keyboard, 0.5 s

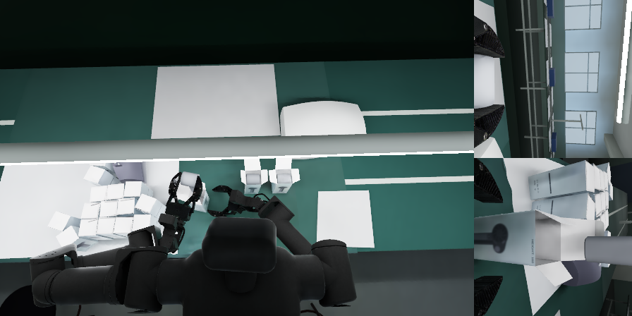R -122 1230 273, -89 42 18, 20 0 98, 89. L -176 957 300, 21 1 98, 98 0 -21, 60. Camera 1362, 0 93 36, 100 0 0

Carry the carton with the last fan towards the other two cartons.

R> a36 f16 w7 L> r1 x15
